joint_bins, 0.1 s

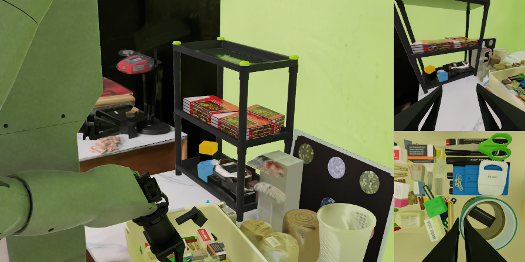R joints 33 -12 19 106 -41 -39 -42, 261 -146 75, 35 -7 -93, -20 -98 0, 8. L joints -44 49 -7 -104 35 -33 8, 338 323 260, 88 -46 -10, -47 -88 1, 58. Camera -230 -984 743, 51 79 -34, 84 -55 0

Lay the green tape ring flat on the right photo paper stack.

130 129 126 136 126 122 124 0 128 129 127 128 128 126 126 163
